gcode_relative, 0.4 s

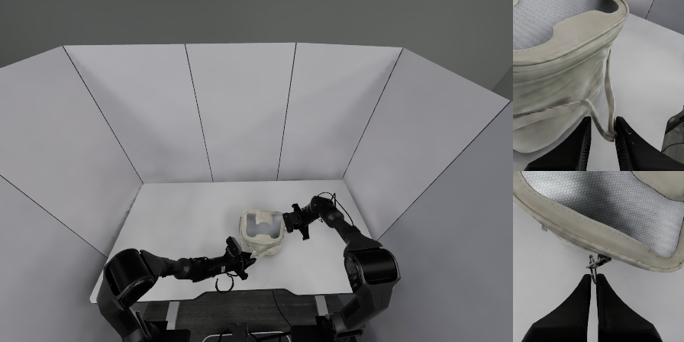R 336 -207 128, 15 31 -94, 96 18 22, 4. L 227 -35 91, 34 -80 -50, -85 -49 20, 21. Camera -89 -34 904, 70 -3 -71, -3 -100 1

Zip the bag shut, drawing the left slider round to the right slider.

T1 G91 G1 X8.2 Y-1.0 Z0.3 A-0.7 B-0.9 C3.0 S0.0
T2 G91 G1 X2.0 Y0.0 Z-1.7 A0.0 B1.0 C0.8 S8.1
